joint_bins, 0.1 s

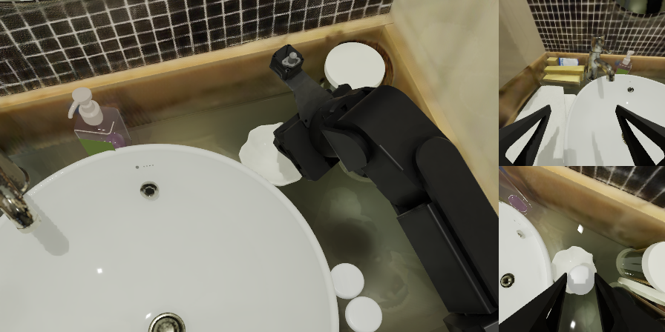R joints -32 10 9 -72 -16 15 69, 584 -179 86, 53 20 -82, 36 -93 1, 42. L joints -1 -6 2 114 6 1 -43, 442 241 160, 93 2 -36, 2 -100 0, 99. Camera 315 -12 622, 42 -16 -89, -36 -93 0

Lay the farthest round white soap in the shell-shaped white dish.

129 128 128 129 128 128 126 82 128 128 128 128 128 128 128 253
